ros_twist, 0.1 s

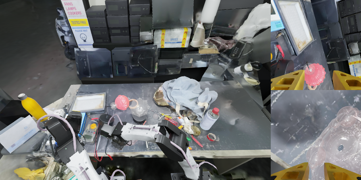R 209 141 58, 26 2 -97, 69 -71 17, 15. L 250 358 295, 89 22 -41, 46 -30 84, 31. Camera -114 49 842, 70 0 -71, -3 -100 -3

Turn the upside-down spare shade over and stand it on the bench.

right_twist: {linear: {x: 0.010, y: -0.005, z: -0.008}, angular: {x: -0.02, y: -0.01, z: -0.05}}
right_gripper: {position: 0.036}
left_twist: {linear: {x: 0.000, y: 0.000, z: 0.000}, angular: {x: 0.00, y: 0.00, z: 0.00}}
left_gripper: {position: 0.030}
